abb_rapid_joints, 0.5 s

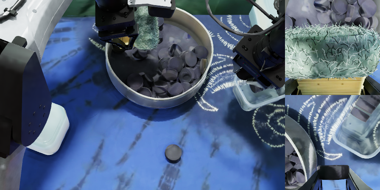R joints -11 93 72 -62 -9 31, 314 -237 121, 15 12 -98, -65 -73 -19, 30. L joints -24 125 122 -81 14 65, 390 -11 154, -1 -26 -97, -100 -2 1, 68. Camera 1 0 715, 41 -6 -91, -3 -100 5
T_ROB_R: MoveAbsJ [-11.3,93.1,72.2,-61.8,-8.5,31.3], vmax, fine, tool0;
T_ROB_R: g_MoveTo 29.9;
T_ROB_L: MoveAbsJ [-23.5,125.0,121.9,-81.3,13.7,64.6], vmax, fine, tool0;
T_ROB_L: g_MoveTo 68.3;

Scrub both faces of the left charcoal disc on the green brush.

T_ROB_R: MoveAbsJ [-12.7,100.3,78.1,-67.4,-0.1,52.6], vmax, fine, tool0;
T_ROB_R: g_MoveTo 0.0;
T_ROB_L: g_MoveTo 27.8;
